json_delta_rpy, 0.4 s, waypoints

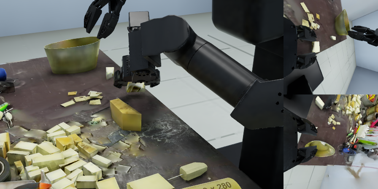R 236 -398 128, 51 5 -86, 30 -95 13, 45. L 200 -163 41, -26 -72 -64, -94 34 -1, 48. Camera 598 722 468, -39 -82 -43, -90 43 0

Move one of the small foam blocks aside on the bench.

{"right": {"position": {"x": 0.1, "y": 0.2, "z": 0.1}, "rotation": {"roll": 0.0, "pitch": -0.1, "yaw": 0.0}, "grip": 0.54}, "left": {"position": {"x": -3.0, "y": 28.0, "z": -0.1}, "rotation": {"roll": 0.2, "pitch": 0.1, "yaw": 6.5}, "grip": 0.36}}
